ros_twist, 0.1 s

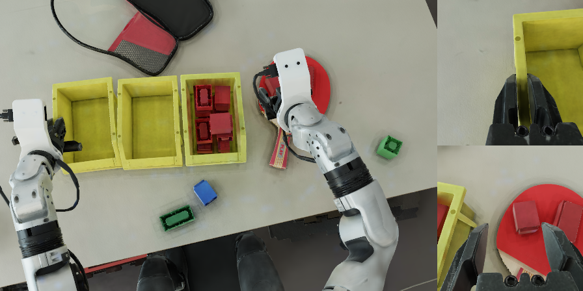R 429 -228 93, 75 3 -66, 3 -100 -1, 54. L 468 200 72, 79 -11 -60, -14 -99 0, 11. Camera 145 -45 838, 26 -6 -96, -23 -97 0

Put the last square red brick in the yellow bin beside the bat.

right_twist: {linear: {x: -0.002, y: -0.016, z: -0.020}, angular: {x: 0.00, y: 0.00, z: 0.00}}
right_gripper: {position: 0.055}
left_twist: {linear: {x: 0.000, y: 0.000, z: 0.000}, angular: {x: 0.00, y: 0.00, z: 0.00}}
left_gripper: {position: 0.000}
